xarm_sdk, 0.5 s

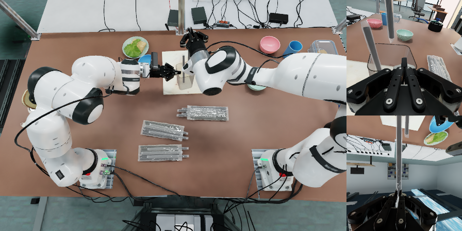R 566 -31 435, 97 20 -13, -21 98 0, 9. L 498 21 191, 5 -98 -21, -98 -8 17, 0. Camera -54 28 1051, 31 3 -95, 0 -100 -3
right.set_servo_cartesian([565.9, -31.2, 434.7, -178.2, 82.3, -166.3])
right.set_gripper_position(85)
left.set_servo_cartesian([497.9, 20.9, 191.0, 141.0, -74.2, -47.2])
left.set_gripper_position(0)

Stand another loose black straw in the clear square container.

right.set_servo_cartesian([571.5, -22.2, 359.0, -176.1, 82.0, -165.9])
right.set_gripper_position(0)
left.set_servo_cartesian([499.1, 20.7, 176.0, 141.1, -73.1, -47.7])
left.set_gripper_position(2)
